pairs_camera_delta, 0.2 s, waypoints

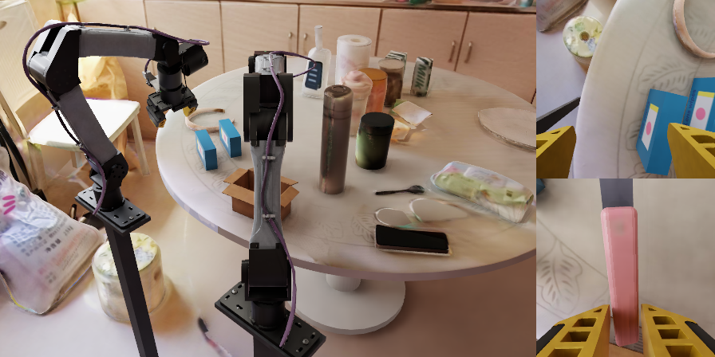R -2 -79 1219, -3 77 64, 99 13 -11, 19. L -256 -165 1261, -12 53 84, 81 -44 39, 66. Camera 730, 0 -82 -57

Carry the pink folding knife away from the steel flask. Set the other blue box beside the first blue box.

R: position x=+5 y=+23 z=+42 rotation rx=+0.2 ry=+4.2 rz=+0.4 grip=-14 | L: position x=-1 y=+2 z=+2 rotation rx=-0.5 ry=-0.5 rz=+0.3 grip=+1
